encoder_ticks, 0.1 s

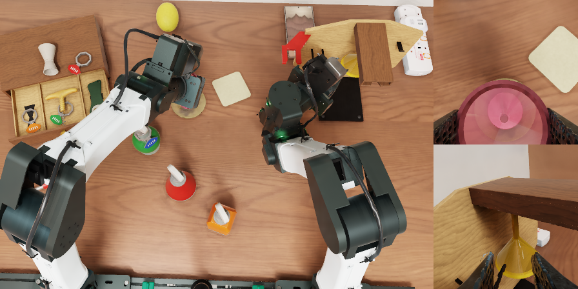R joints 19 113 49 65 67 2, 455 -267 188, 66 -75 1, -75 -66 -4, 29. L joints -25 111 80 -24 -2 -4, 455 55 105, 54 -19 -82, -33 -94 0, 64. Camera 47 -26 869, 32 1 -95, 3 -100 0
2263,3334,2610,2784,2808,2065,29,1759,3309,2956,1773,2022,1997,64

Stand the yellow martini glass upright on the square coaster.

2238,3359,2617,2785,2790,2055,30,1759,3309,2956,1773,2022,1997,22
